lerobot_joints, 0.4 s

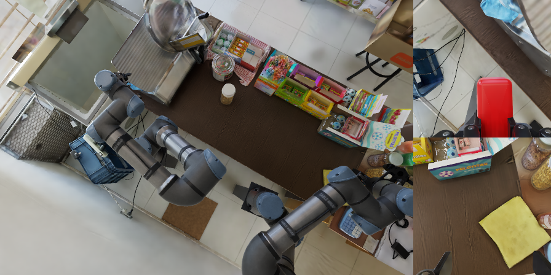R joints -120 -62 -115 -78 94 -13, 251 -619 333, 25 -8 -96, -29 -96 0, 87. L joints -20 -42 -131 -97 90 30, 183 457 234, 0 0 -100, 65 -76 0, 27. Camera 12 -10 1330, 15 6 -99, 39 -92 0
{"right_j1.pos": -120.4, "right_j2.pos": -62.3, "right_j3.pos": -114.5, "right_j4.pos": -78.5, "right_j5.pos": 93.6, "right_j6.pos": -13.1, "right_grip.pos": 99, "left_j1.pos": -19.5, "left_j2.pos": -42.4, "left_j3.pos": -130.6, "left_j4.pos": -97.2, "left_j5.pos": 90.1, "left_j6.pos": 29.6, "left_grip.pos": 31}

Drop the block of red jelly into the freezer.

{"right_j1.pos": -120.4, "right_j2.pos": -62.3, "right_j3.pos": -114.5, "right_j4.pos": -78.5, "right_j5.pos": 93.6, "right_j6.pos": -13.1, "right_grip.pos": 100, "left_j1.pos": 0.3, "left_j2.pos": -59.0, "left_j3.pos": -135.1, "left_j4.pos": -68.3, "left_j5.pos": 83.9, "left_j6.pos": 38.5, "left_grip.pos": 0}
